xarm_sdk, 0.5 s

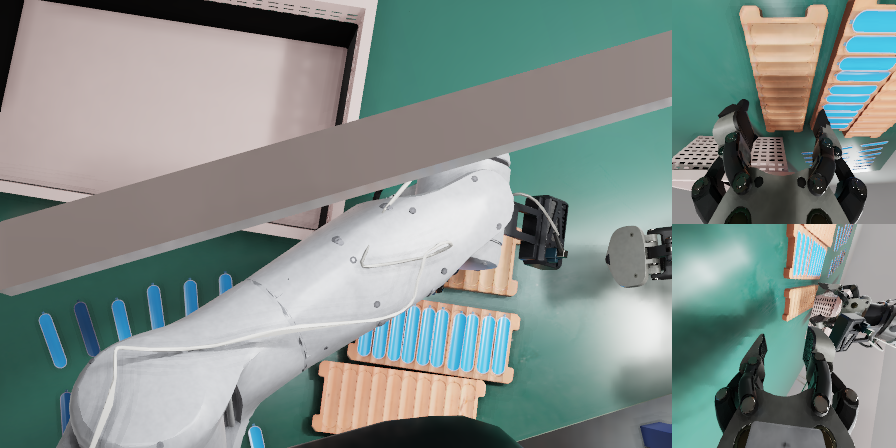R 272 -334 76, 13 80 -59, 10 58 81, 52. L 335 -151 44, 0 0 -100, -93 36 0, 80. Camera 205 -17 1186, 15 -4 -99, -23 -97 0
right.set_servo_cartesian([271.5, -334.0, 76.2, 126.0, -0.1, 170.7])
right.set_gripper_position(367)
left.set_servo_cartesian([335.0, -150.7, 44.3, 180.0, 0.2, -111.0])
left.set_gripper_position(564)

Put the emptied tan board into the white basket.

right.set_gripper_position(369)
left.set_servo_cartesian([335.4, -151.3, 18.1, 180.1, 0.3, -111.2])
left.set_gripper_position(563)
